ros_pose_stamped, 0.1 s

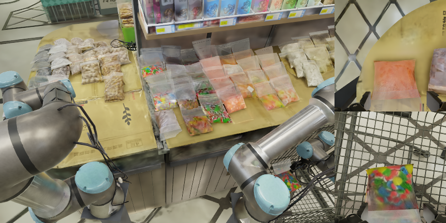R 367 -701 -260, -7 7 -100, -41 91 9, 88. L 212 619 138, 0 0 -100, 93 37 -1, 87. Camera -319 22 924, 67 6 -74, 9 -100 1
right_pose: {position: {x: 0.3672, y: -0.7008, z: -0.2602}, orientation: {x: 0.210, y: -0.977, z: -0.043, w: 0.024}}
right_gripper: {position: 0.0876}
left_pose: {position: {x: 0.2124, y: 0.6191, z: 0.1377}, orientation: {x: -0.561, y: -0.828, z: 0.003, w: 0.000}}
left_gripper: {position: 0.0869}

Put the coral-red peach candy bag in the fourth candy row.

right_pose: {position: {x: 0.3671, y: -0.7008, z: -0.2602}, orientation: {x: 0.209, y: -0.977, z: -0.042, w: 0.025}}
left_pose: {position: {x: 0.2143, y: 0.6191, z: 0.0879}, orientation: {x: -0.557, y: -0.831, z: -0.001, w: 0.003}}
left_gripper: {position: 0.0875}
